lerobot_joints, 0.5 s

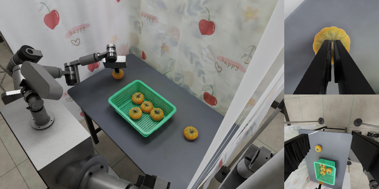R joints 120 61 -116 -108 157 67 96, 282 -519 398, 28 0 -96, -96 -4 -28, 72. L joints 35 78 -69 -78 -16 110 -85, 532 403 84, 26 26 -93, 72 -69 1, 4. Camera -75 -477 1065, 45 47 -76, 72 -69 0
{"right_j1.pos": 119.6, "right_j2.pos": 60.8, "right_j3.pos": -116.0, "right_j4.pos": -107.9, "right_j5.pos": 156.8, "right_j6.pos": 67.0, "right_j7.pos": 95.9, "right_grip.pos": 100, "left_j1.pos": 35.1, "left_j2.pos": 78.4, "left_j3.pos": -69.1, "left_j4.pos": -78.0, "left_j5.pos": -15.7, "left_j6.pos": 109.8, "left_j7.pos": -85.0, "left_grip.pos": 5}

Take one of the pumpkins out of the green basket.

{"right_j1.pos": 119.6, "right_j2.pos": 60.8, "right_j3.pos": -116.0, "right_j4.pos": -107.9, "right_j5.pos": 156.8, "right_j6.pos": 67.0, "right_j7.pos": 95.9, "right_grip.pos": 100, "left_j1.pos": 35.9, "left_j2.pos": 78.5, "left_j3.pos": -69.3, "left_j4.pos": -76.5, "left_j5.pos": -15.2, "left_j6.pos": 108.1, "left_j7.pos": -84.5, "left_grip.pos": 0}
